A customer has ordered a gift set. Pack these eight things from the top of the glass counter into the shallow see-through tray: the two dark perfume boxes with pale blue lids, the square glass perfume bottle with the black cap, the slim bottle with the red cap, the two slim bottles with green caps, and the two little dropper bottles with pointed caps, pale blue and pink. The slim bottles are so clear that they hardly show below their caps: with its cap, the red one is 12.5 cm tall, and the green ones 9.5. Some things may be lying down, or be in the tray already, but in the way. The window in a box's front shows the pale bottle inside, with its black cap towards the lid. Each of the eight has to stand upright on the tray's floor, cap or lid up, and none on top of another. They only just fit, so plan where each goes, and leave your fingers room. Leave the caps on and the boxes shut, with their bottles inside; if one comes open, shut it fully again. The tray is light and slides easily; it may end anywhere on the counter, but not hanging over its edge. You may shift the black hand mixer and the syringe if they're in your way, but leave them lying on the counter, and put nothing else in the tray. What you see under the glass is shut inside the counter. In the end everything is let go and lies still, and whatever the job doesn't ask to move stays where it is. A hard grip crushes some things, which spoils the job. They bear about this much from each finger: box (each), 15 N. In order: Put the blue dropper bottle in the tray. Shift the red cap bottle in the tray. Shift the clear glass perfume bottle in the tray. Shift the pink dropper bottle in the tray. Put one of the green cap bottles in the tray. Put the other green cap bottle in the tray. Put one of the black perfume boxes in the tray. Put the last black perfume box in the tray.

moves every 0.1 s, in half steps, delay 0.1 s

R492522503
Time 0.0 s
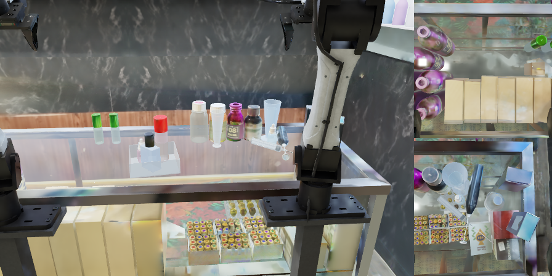C522 R560528465500589546600497505098 L381528451497589545600498509098

R482546507
R474566511499500501490
R469564517504502501490
R476548521508504500494
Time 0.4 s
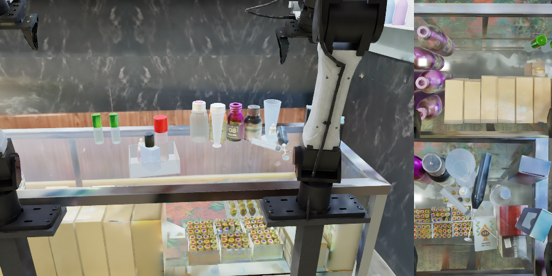C522 R556539465498591541600499508091 L381528451497589545600498509098

R479550524511504500466
R480552525513506499466
R482554524511506497483
R480554525511506497481
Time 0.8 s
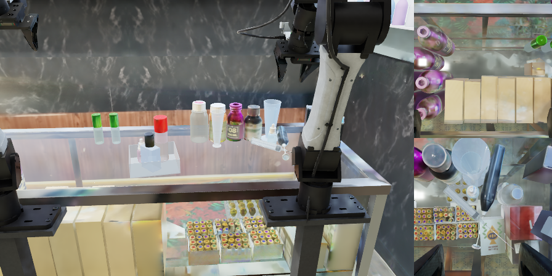C522 R551551467496592539600501509055 L381528451497589545600498509098

R483554531513506499482
R483556531511506500490
R486558534511506500500
R489558540510504499500
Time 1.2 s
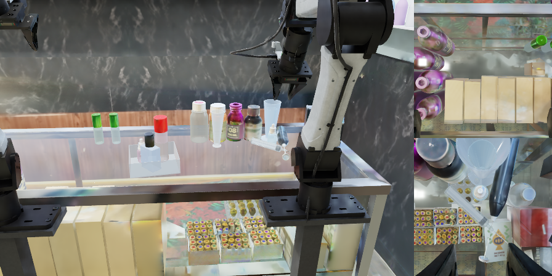C522 R548563468496592539600501508038 L381528451497589545600498509098

R491558540508504497500
R496544535508504497500
R498532533508504497500
R501524533508504497500
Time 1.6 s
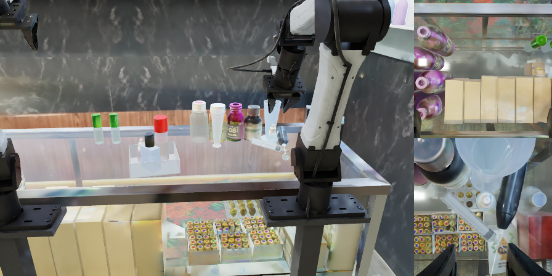C522 R546573471496592540600501508037 L381528451497589545600498509098

R501526530506504497500
R503528523
R501524518
R501518516
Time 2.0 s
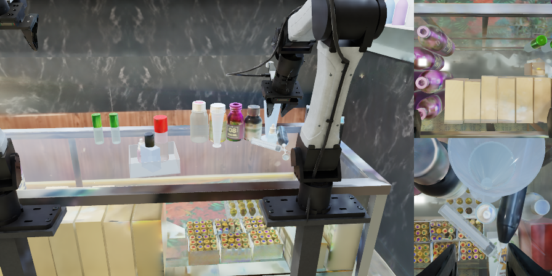C522 R546577475496591541600501508037 L381528451497589545600498509098

R501518516
R503518514
R501520513
R503516508
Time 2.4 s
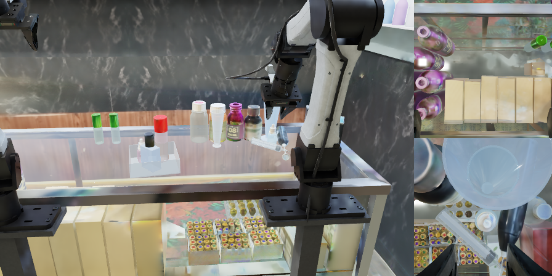C522 R545579477496591542600501507037 L381528451497589545600498509098

R504510507
R503506506
R504504504
R503504503
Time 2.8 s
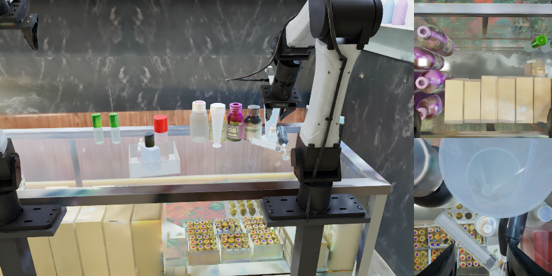C522 R545580477496590543600501507037 L381528451497589545600498509098

R503504503
R501504501
hold
hold
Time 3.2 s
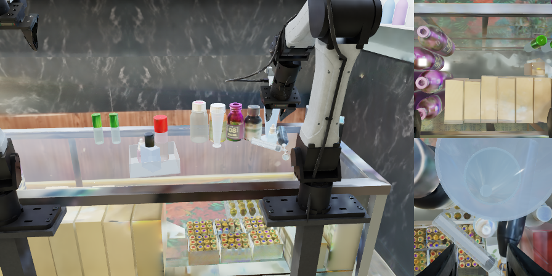C522 R546581478497590543600500507037 L381528451497589545600498509098

hold
hold
hold
R507510504
R514520509500502500500
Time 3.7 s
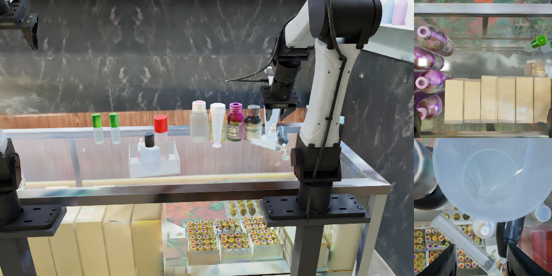C522 R546581478498590543600500506037 L381528451497589545600498509098

R513530513
R508534517
R508520517
R508516517
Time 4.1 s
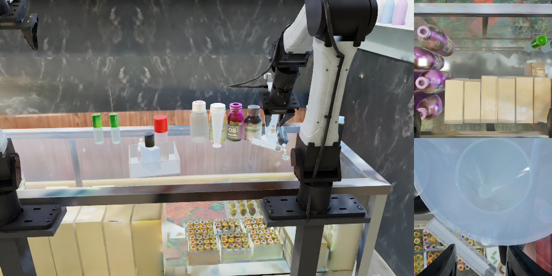C522 R546586479498591541600500506037 L381528451497589545600498509098

R508512517
R510516516
R510514510
R510512510
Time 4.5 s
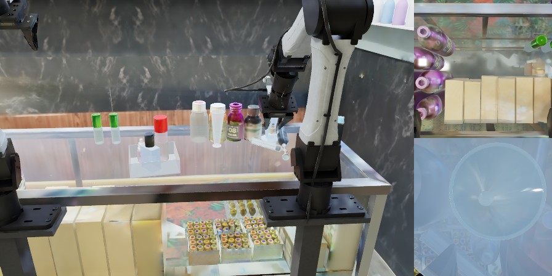C522 R545589481498591542600500506037 L381528451497589545600498509098

R510512510
R510512510
R507512507
R504508504
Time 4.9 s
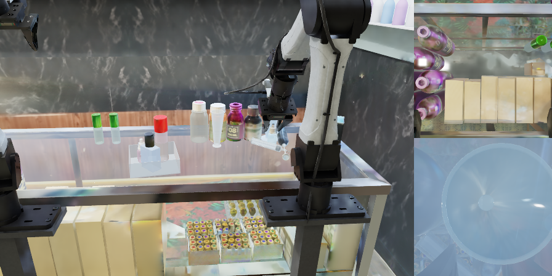C522 R545591482498591542600500506037 L381528451497589545600498509098

R504504501
R504502501
R504502501
R504502501
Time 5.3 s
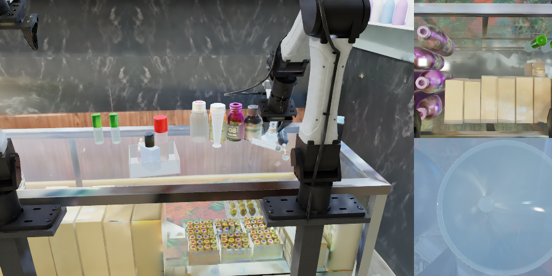C522 R545592482498590543600500506037 L381528451497589545600498509098

R504502501
R506502500
R504502499
R504500499
R504500499
R503500500
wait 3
R503500500500498500495
R500500500500498500495
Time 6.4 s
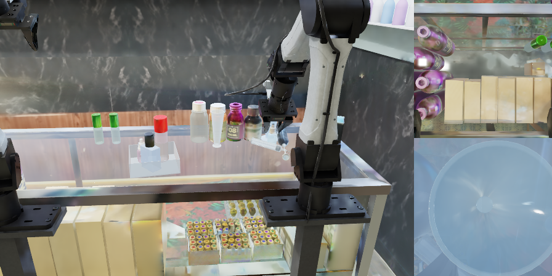C522 R546592482498590543600500506036 L381528451497589545600498509098

R500500500500498500489
R497500500500498500489
R497500500500498500489
R497500500500498500489
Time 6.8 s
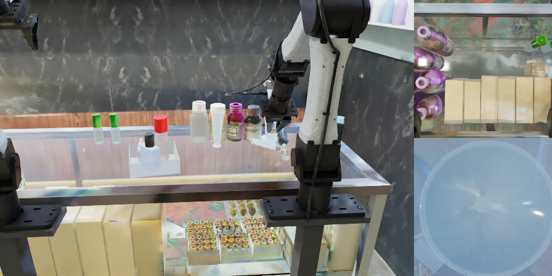C522 R546592482498590543600500505022 L381528451497589545600498509098

R497500500500498500489
R497500500500498500490
R497500500500498500495
R497500500500498500495
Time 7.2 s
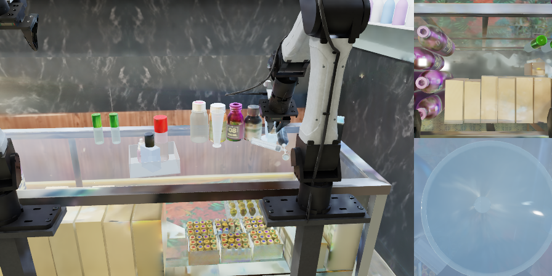C522 R546592482498590543600499506020 L381528451497589545600498509098

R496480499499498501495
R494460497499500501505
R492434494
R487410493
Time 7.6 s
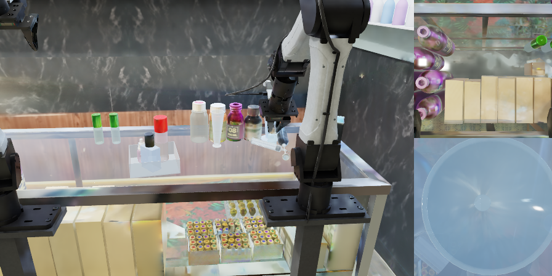C522 R546591482498591541600499506020 L381528451497589545600498509098

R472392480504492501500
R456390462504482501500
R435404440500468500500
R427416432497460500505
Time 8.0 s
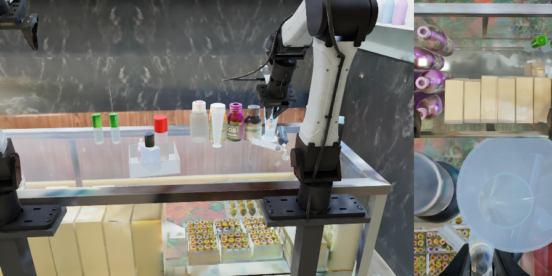C522 R542579480496590544599499511017 L381528451497589545600498509098

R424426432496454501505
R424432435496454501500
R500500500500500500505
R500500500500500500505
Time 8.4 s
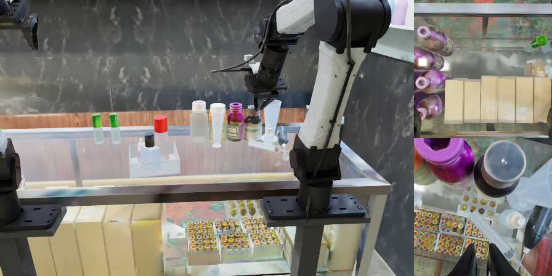C522 R532571472489590541595498531010 L381528451497589545600498509098

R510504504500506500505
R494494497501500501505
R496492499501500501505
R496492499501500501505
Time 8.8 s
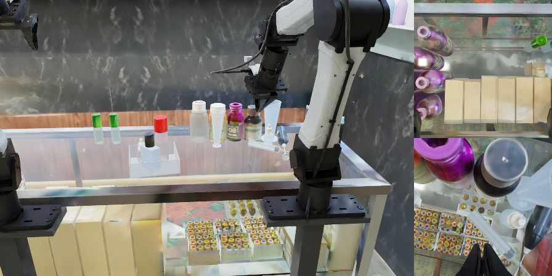C522 R533572473489591540595498530003 L381528451497589545600498509098

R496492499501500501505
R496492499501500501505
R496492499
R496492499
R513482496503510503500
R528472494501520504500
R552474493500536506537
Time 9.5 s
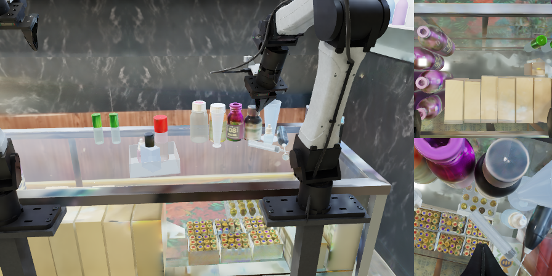C522 R533572472489591541595498530000 L381528451497589545600498509098

R569480493500548506537
R558502502499540504521
R538522507499526501500
R521536510499516499500
